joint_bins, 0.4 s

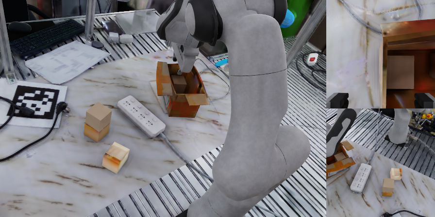R joints -2 39 -26 -106 26 139 116, 573 -284 121, 1 1 -100, -91 41 0, 74. Camera -90 470 815, 47 -54 -69, -56 -79 24

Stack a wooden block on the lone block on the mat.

128 129 128 128 128 128 128 247
